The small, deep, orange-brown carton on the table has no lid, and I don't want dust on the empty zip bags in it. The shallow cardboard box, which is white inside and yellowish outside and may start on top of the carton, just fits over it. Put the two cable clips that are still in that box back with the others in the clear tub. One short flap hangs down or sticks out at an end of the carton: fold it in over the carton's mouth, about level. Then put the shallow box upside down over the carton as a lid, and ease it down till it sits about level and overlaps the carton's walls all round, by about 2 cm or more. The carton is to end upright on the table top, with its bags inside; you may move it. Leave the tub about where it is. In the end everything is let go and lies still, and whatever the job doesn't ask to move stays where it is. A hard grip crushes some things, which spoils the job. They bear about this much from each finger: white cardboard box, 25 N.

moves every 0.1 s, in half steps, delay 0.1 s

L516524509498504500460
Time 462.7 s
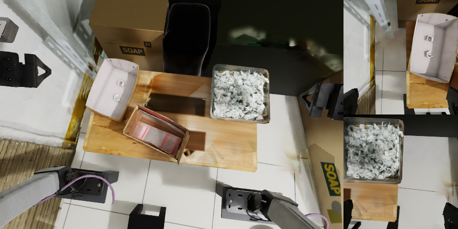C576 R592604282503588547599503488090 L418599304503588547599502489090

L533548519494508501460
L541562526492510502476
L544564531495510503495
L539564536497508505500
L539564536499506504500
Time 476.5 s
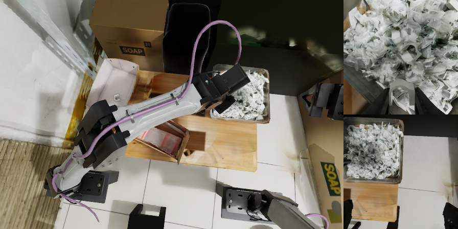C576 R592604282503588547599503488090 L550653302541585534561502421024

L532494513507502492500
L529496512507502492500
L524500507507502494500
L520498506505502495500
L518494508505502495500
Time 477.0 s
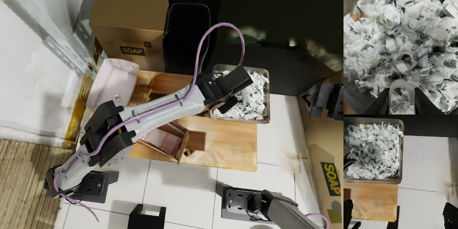C576 R592604282503588547599503488090 L553655303542584534560503420024

L514490509505502493500
L512488510505500493500
L512490510505500493500
L510490510505500495500
L510490508505500495500
L510490508505500495500
L510490508505500495500
L510490508505500495500
L510490508505500495500
L510492508503500495500
L507494505
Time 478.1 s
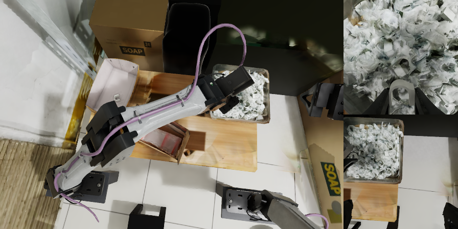C576 R592604282503588547599503488090 L554654303543583536560503420024

L505494503
L505496503
L505496503
L505496503
L505496503
L503498503
L503498503
L503498503
L503498503
L503498503
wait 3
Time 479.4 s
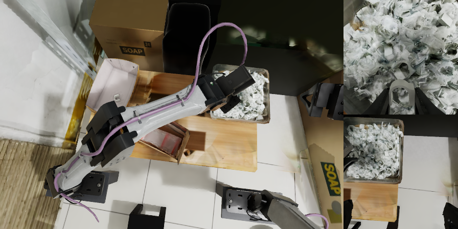C576 R592604282503588547599503488090 L555653304544582536560503420024

hold
hold
hold
hold
L502500498500502500514
L500500498500500500514
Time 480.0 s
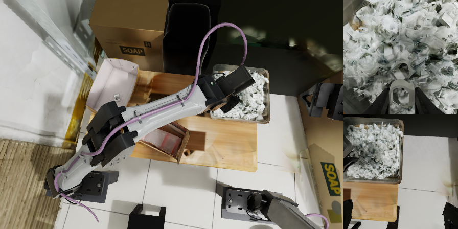C576 R592604282503588547599503488090 L555653304544582536560503420029

L500500498500500500509
hold
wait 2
L477472489500502500500
L456444479498504502500
L432434478499506504509
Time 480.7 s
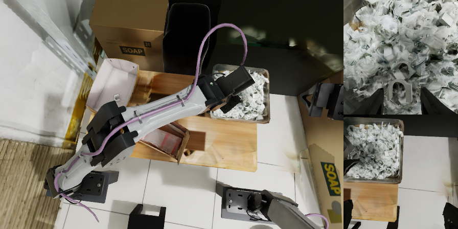C576 R592604282503588547599503488090 L552656303542584535559504420037

L421408485500510502509
L414406491500512500500
L433430501500508500500
L426454500497510503500
L419470495495512507500
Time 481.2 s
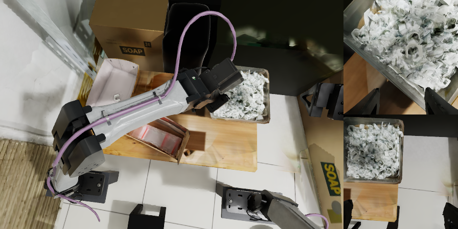C576 R592604282503588547599503488090 L540643302543584534556505417045

L401472489492514510500
L425462494495510505500
L427454496497512503500
L422458491497514503500
L403468487495516507500
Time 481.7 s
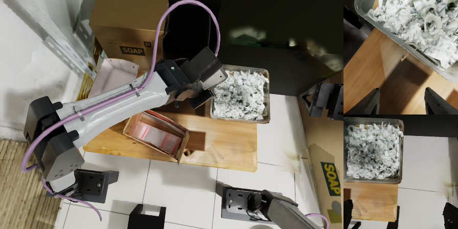C576 R592604282503588547599503488090 L526642302540587529550506414045

L422472491495512505500
L423470493495512505500
L420472489495514505500
L400478485493516508500
L421476485495512505500
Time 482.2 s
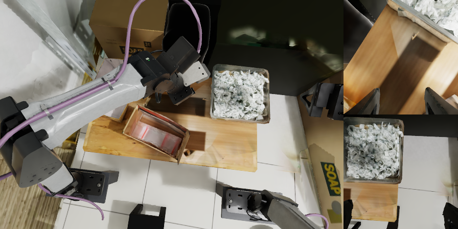C576 R592604282503588547599503488090 L511640304537589525545506411045

L423474486495514503500
L420478483493516506500
L403484481492516508500
L420484483493512506500
L422482481493514506500
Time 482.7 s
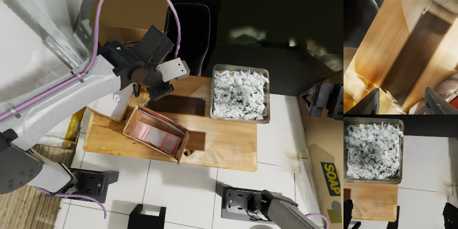C576 R592604282503588547599503488090 L495637306534591522541507409045

L421484479493516506500
L405488478491518506500
L422488481493512504500
L423490478493514504500
L423492476491516504500
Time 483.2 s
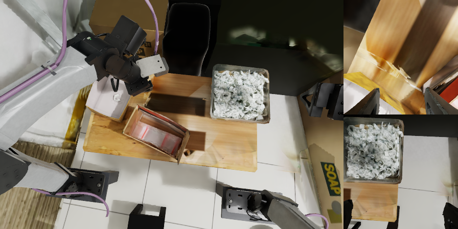C576 R592604282503588547599503488090 L480637308532593519534507406045

L410494475489518507500
L427492475491514504500
L428496473493516504500
L426500469491518504500
L414502472491518504500
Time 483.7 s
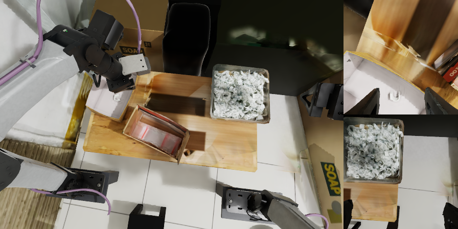C576 R592604282503588547599503488090 L467638308528595515528506404045

L431498474491512504500
L434504472490514502500
L434512472491518504500
L428518473491518504500
L437514475490512502500
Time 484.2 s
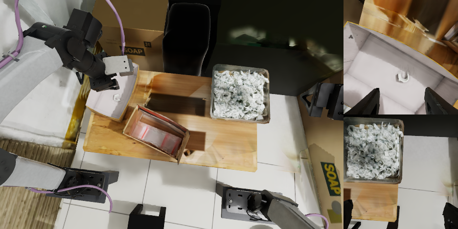C576 R592604282503588547599503488090 L452641310525596512523506403045

L457522473490512502500
L473530469490512502500
L477536470490512502500
L478534476490508502500
L481530480492506502500
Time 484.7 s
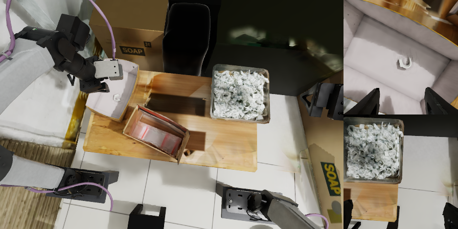C576 R592604282503588547599503488090 L445646309524597509516505401045

L484528481492504502500
L485526479490504502500
L483524479490502502500
L483526477490502502500
L485524477490502502500
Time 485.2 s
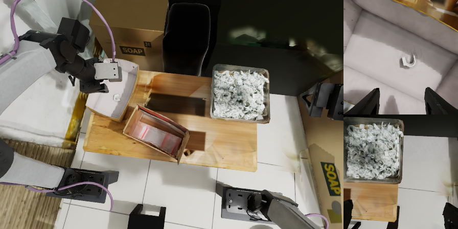C576 R592604282503588547599503488090 L443649310523597509514506401045

L488518476490502502500
L491514477490500500500
L492510475490500500500
L492510473490500500500
L492510473490500500500
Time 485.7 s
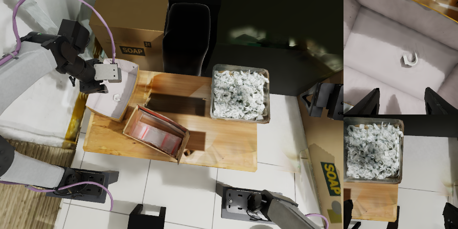C576 R592604282503588547599503488090 L443650311522597509513507401045

L492510473490498500500
L492508473490498500500
L492508473488498501500
L492508473487498499500
L492508473489498498500
L494508473489498498500
L494506473489498498500
L496506472489498498500
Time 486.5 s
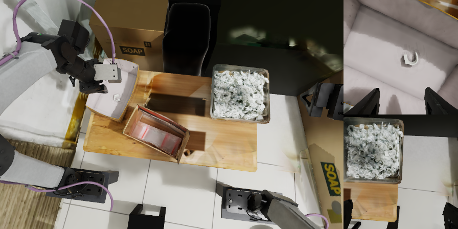C576 R592604282503588547599503488090 L442650311522597509513507401046

L496506472489498498500
L496506472489498498500
L496506472489498498500
L496506472489498498500
L496504474490500500500
L498500480492500500500
L499496488
L500496492
